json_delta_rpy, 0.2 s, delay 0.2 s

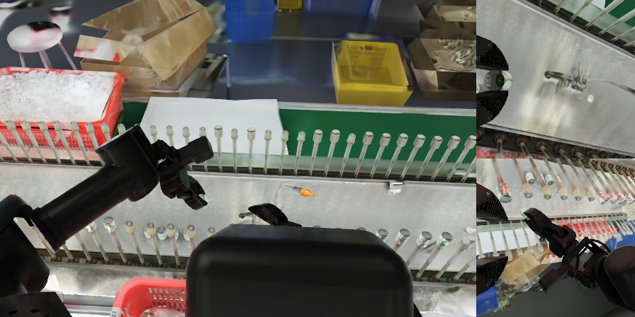R 382 24 389, 72 60 -35, 52 -12 84, 44. L 547 167 227, 20 -40 -89, -95 -31 -8, 26. Camera -48 37 1063, 67 3 -75, 5 -100 0

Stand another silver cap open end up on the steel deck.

{"right": {"position": {"x": -0.1, "y": 0.8, "z": 0.3}, "rotation": {"roll": 0.3, "pitch": 0.1, "yaw": 0.0}}, "left": {"position": {"x": -7.0, "y": 3.7, "z": -26.4}, "rotation": {"roll": 6.4, "pitch": 3.2, "yaw": -3.0}, "grip": 0.15}}
